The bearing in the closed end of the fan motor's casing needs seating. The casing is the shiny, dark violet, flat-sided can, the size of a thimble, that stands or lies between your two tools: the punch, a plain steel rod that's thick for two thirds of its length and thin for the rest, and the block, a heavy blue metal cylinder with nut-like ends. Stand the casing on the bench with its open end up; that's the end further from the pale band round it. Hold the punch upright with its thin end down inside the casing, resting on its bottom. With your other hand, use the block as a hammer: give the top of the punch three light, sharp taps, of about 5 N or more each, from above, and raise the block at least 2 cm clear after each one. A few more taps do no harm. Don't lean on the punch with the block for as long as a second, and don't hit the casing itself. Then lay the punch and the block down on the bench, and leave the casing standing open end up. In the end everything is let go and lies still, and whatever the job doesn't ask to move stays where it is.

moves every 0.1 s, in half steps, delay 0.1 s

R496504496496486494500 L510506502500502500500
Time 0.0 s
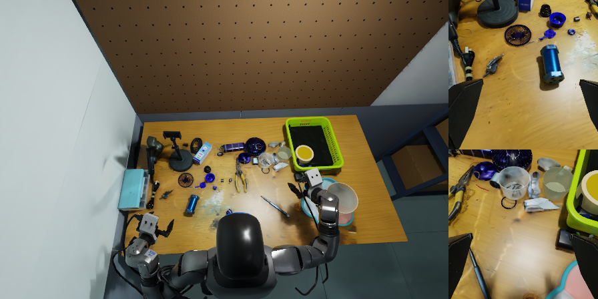C562 R570715331465561571591506540082e582701264 L438715293527557577594500467082e441715232

R494508492491472486500 L518510503502504498500
R494514490489462482500 L526514505502506500500
R492514490489460482500 L528514507502508500500
R492514490487460483500 L530514507502508502500e507500488
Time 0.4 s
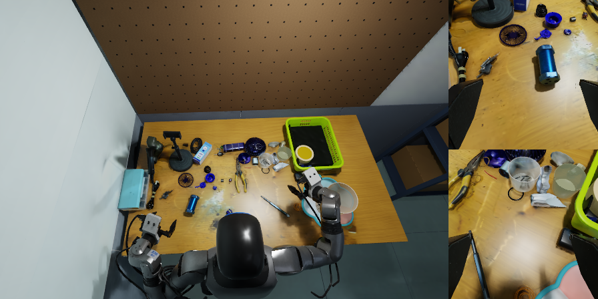C562 R569717329458568559582501557082e584696264 L441718293529557577594499465082e443716231

R492514490487460481500 L528512507502508500500e507498486
R492514492489458482495 L534512506502512498495
R494514490489458482495 L532512509502510498495
R496514490489460482500 L532514507502510500495
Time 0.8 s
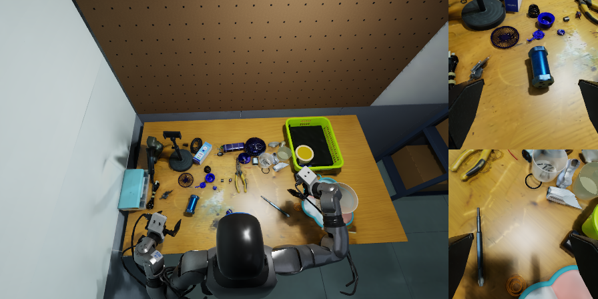C562 R567719327452578540563498578078e585690267 L446720295533556576592499461077e445718230

R496512490489460480500 L532512507502508500500
R496514490487460481500 L532512507502508500500
R497514488487460481500 L530512507502508500500
R499516486487462479500e495474524 L532514507502510498500
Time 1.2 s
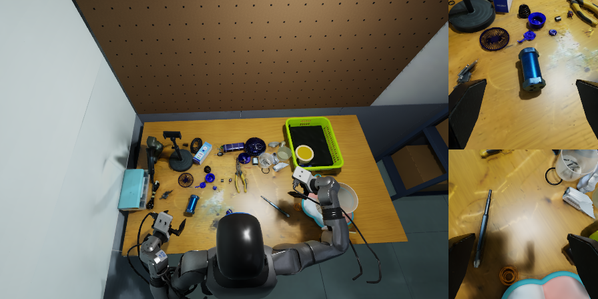C562 R566721325453585523541498591078e584686271 L450723296535555576591499458076e447718229

R499516486487462479500e493474522 L534514506504510498500
R499514488491460482495 L534512506504510498500
R495516488495458486495 L536510506504510498500
R500514490501458484500 L536510506504510498494
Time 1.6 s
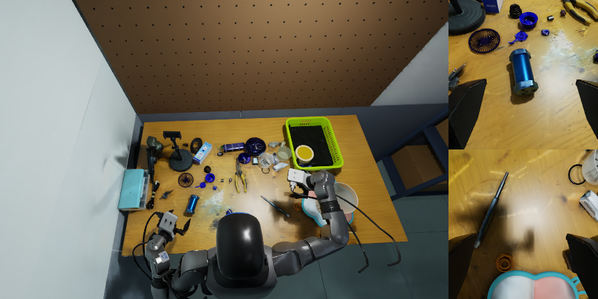C562 R566723323458590509520499598073e584684274 L454725296538554575590499456076e448717226

R496510492503456486500 L536510506504510498494
R494508494505456488500e496484510 L534508508504510498500
R494508496505456488500e496482510 L534510506504510498500
R496508494505456488500 L534510504504510498500
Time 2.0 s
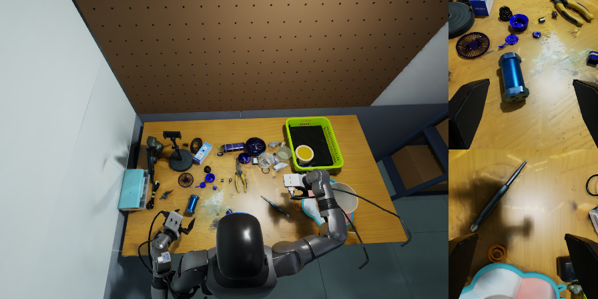C562 R565725322466594500493497600073e583684276 L459728298542553574587498452071e448715224

R492512492504456490500 L534512504504508498500
R494510494505456488500 L532512507502508500500
R494508496507456488500 L530512507502508500500
R494508496507456488494e494486510 L530512505502508500495
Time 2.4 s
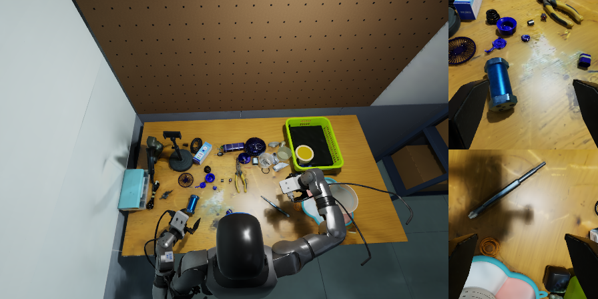C562 R564728320473596494466496594073e582683278 L465730298546551572585497448071e448715223

R494506496507456488494e495482512 L530512505504506500495
R496508494505456488500 L530512507504506500500
R494514492503456488500 L530512507504508498500
R494510496505456486500 L530512507504508498500e490496502
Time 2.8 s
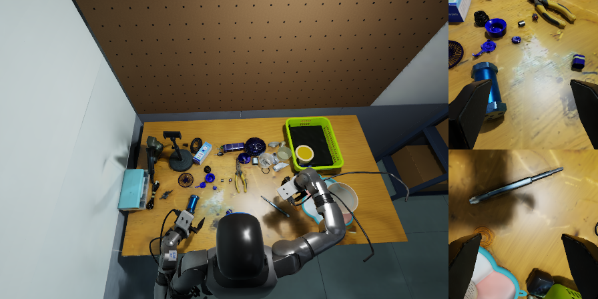C562 R564730319483598491442498582068e581682279 L469733299549551571583497445066e447715224

R494508498505456488500 L530510507504508498500e490494504
R492508498506454492500e493488512 L532510507504508498500
R492508498506454496500e493484512 L534510504504508498500
R494512494504454498495 L532510505504508500494
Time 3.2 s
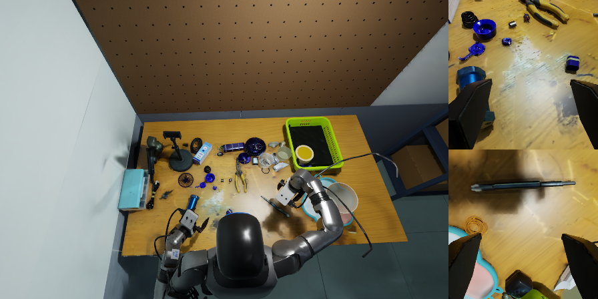C562 R562731319492599491421499562068e580682281 L474735300552549570581497442066e447715225

R496516490502456498495 L532510505504508500494
R494512494504454500500 L532510507504508500495
R492510498506454500500 L532510507504508498500e491502512
R492510498506454500500 L530510505504508498500e491500512
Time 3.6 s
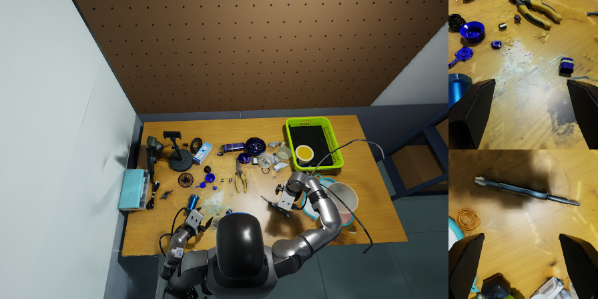C562 R561734317496599490407500538063e579682283 L479738301554548569579498439060e447716226

R492510498506454500500e491492512 L532508505504508498500
R492510498506454502500e491492512 L534506504504508498500
R496514496504454500500 L532508505504508500500
R496518492502454498495 L532510505504508498500
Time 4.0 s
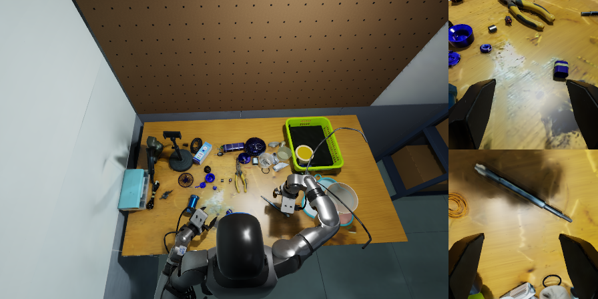C562 R560737317499600492401499510063e578682285 L483740302557548567577497436060e446717229

R494514496504454500495 L532510505504506498500
R494510500506454500495 L534508504504506498495
R494510500506454500500 L534508504504508498495
R494510502506454500500 L534508504504508498495
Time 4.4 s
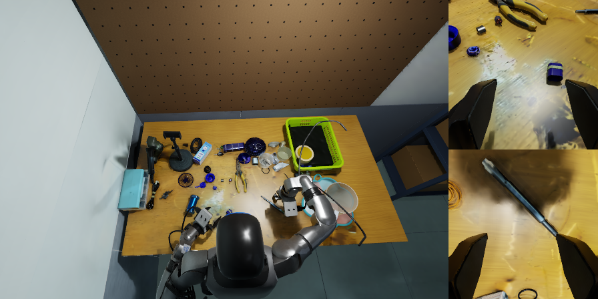C562 R559740315501600493402500482057e577685286 L488743303560547565575498434056e447719231

R494512502506454502500 L532508507504508498500
R492514502504458502500 L532506505506508498500
R498516500504460498500 L532504505506508496500
R498512502504472498500 L526500503504506496500
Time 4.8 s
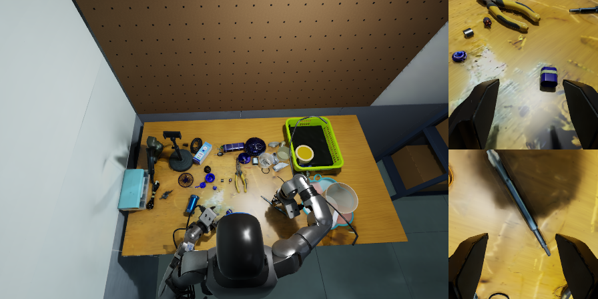C562 R557744315501600495411499455057e575688287 L493746304563546563572498431054e448722233

R500514500502476498495 L524500503504506498500
R496512502502478498495 L524500503504504498500
R498514502502476498500 L524500503504504498500
R498508500502484498500 L518496503504504498500e496502510
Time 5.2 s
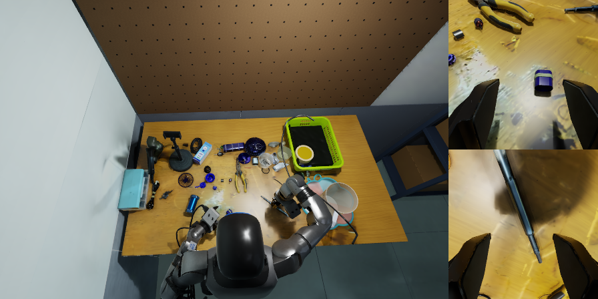C562 R556746314502600496417499445052e575687287 L495747304564545563571497430054e449723235

R502506502502490498500 L518496503504506498500e496502510
R498504502500492500500e500480504 L520496501504506496500
R498504504502492500500e498474506 L522494501504504494500
R498506502502492500500 L518494501504504496500
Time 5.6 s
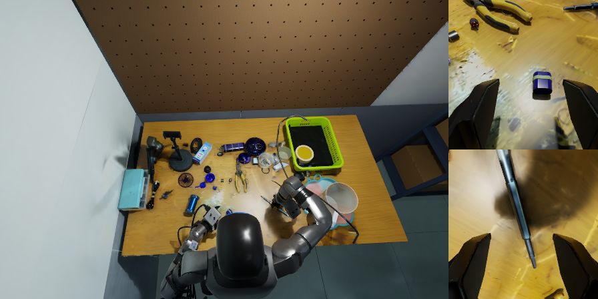C562 R556747314503600496420500439052e575687287 L497748305565545562570498428054e449723236

R498510498500492500500 L516492501504504498500
R496506504500490500500 L516492501504504498500
R498504506502490500500 L516492501504504498500
R496504506504488500500e496480506 L516494503504504498500
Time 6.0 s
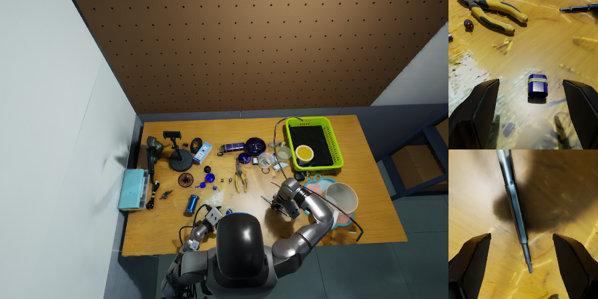C562 R556748314503600496424500435052e575684288 L498749305565545561569498428054e449724237

R496504506504488500500e496476506 L514494503504504498500
R498506502502490500500 L514494503506502496495
R496512496498490502500 L516492501506502496495
R498506502500490500500 L516492501506504498500
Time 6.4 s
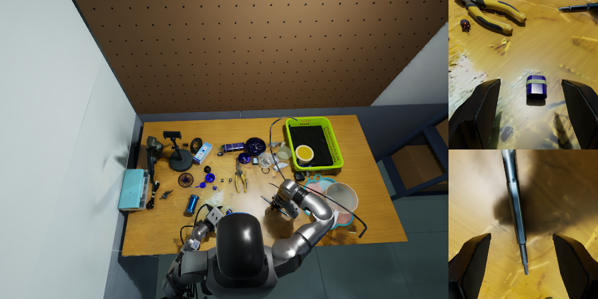C562 R555749313503600496428499431052e575682288 L499750305566544561569498427050e450724237

R500504506502490500500 L516494501504504498500
R496504508504488500495e494484508 L516492503504504498500
R496504508504488500495e492482508 L516492501504504498500
R498506502502490500500 L516492501504504498500
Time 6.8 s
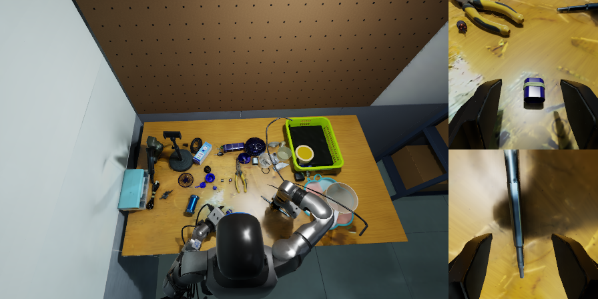C562 R555750314504600498433502426048e574682289 L500750306567544560568498427049e450725238

R498510496498492500500 L516494501504504498500
R498506502500490500500 L516492503504504496500
R500506506502488500500 L516492503504504496500
R496502508504492500500 L514490501504504496500
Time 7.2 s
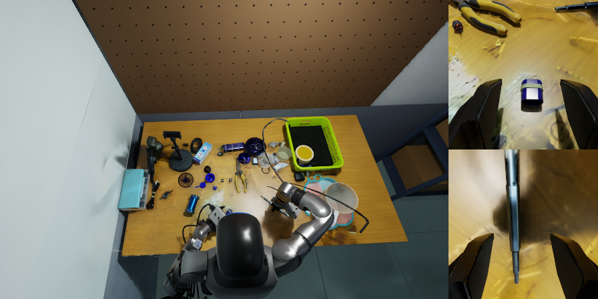C562 R555752312504600496437499423048e574680290 L501751306567544560567498426049e451725238

R496500508504496500500e494488506 L512488499504502498500
R498498508e494488506 L510488500
R496498504 L510488500
L510488500
